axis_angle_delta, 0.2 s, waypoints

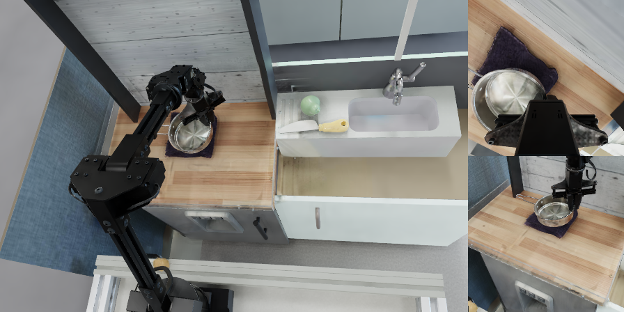R 370 -12 36, 1 0 -100, 57 -82 0, 5. Camera -4 -249 703, 39 23 -89, 9 -97 -22

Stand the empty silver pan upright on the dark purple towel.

position: 0.5 1.0 -1.1; rotation: -0.10 0.88 0.47 0.5; gripper: 0.0
